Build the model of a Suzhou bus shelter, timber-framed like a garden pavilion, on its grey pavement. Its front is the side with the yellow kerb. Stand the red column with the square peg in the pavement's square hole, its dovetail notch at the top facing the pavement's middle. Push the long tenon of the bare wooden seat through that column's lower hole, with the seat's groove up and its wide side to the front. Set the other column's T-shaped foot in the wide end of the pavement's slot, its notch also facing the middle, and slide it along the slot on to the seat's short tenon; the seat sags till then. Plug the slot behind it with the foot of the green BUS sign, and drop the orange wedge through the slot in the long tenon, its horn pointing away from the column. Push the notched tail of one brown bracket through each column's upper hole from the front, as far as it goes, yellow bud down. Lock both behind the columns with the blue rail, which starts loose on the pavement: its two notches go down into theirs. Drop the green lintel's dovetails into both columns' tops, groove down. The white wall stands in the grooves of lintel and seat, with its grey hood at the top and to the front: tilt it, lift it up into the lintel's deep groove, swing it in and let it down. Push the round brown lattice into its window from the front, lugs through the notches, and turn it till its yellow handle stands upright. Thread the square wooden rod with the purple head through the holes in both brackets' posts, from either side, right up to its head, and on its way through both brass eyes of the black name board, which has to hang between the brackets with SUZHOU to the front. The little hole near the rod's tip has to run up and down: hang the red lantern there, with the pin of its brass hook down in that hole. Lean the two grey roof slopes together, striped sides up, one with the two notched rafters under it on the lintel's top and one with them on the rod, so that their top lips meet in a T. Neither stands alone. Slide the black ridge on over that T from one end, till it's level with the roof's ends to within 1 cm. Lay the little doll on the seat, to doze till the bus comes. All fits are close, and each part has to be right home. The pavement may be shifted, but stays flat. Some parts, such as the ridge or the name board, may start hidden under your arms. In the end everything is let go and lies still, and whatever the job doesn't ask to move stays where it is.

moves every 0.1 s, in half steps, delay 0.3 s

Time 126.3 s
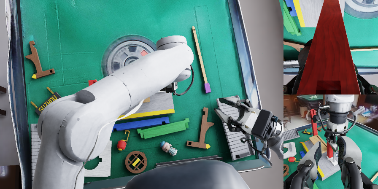C581 R549711278411494546546496588028e632697176 L518748300500600498486502599012e466645255

L500504500
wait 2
L502502500500500500518
L500502500500500500518
L500502500500500500514
hold
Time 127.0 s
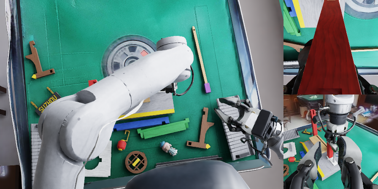C581 R549711278411494546546496588028e632697176 L518749300500600498486502599020e466646255

hold
hold
hold
L510480502
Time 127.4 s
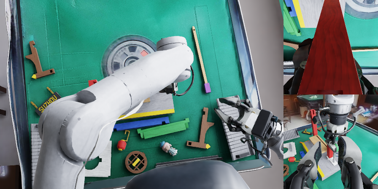C581 R549711278411494546546496588028e632697176 L518749299500600498486502599028e467645255

L520460503
L529446509
L527444508
L517464505
L507486505
hold
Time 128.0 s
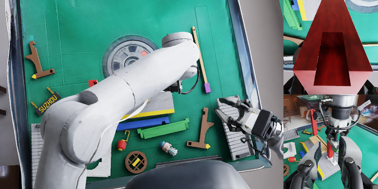C581 R549711278411494546546496588028e632697176 L522741300500600498486502599028e468643254

hold
hold
hold
L503480494497498504500
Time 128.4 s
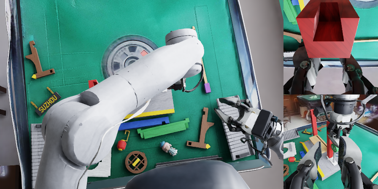C581 R549711278411494546546496588028e632697176 L523739300500600498486502599028e469642253

L506462491493494505500
L502434486485486495500
L493418481480480489500
L472404485473470477500
L460402483468462471500
L442406495467454468509
